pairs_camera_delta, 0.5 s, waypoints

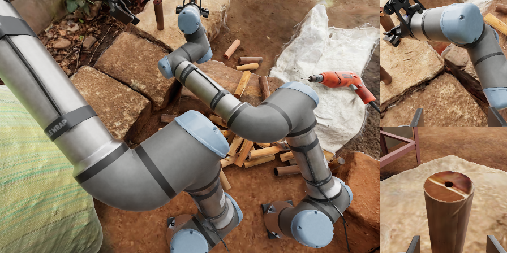R 16 -548 910, 8 -62 78, 99 14 1, 70. L -173 -339 582, 43 4 90, 42 88 -24, 67. Camera 924, 7 -30 -95

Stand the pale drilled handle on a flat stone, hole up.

R: position x=+76 y=+55 z=+5 rotation rx=-14.5 ry=+21.3 rz=-34.8 grip=+1 | L: position x=+0 y=+0 z=+0 rotation rx=+0.0 ry=+0.0 rz=+0.0 grip=-1
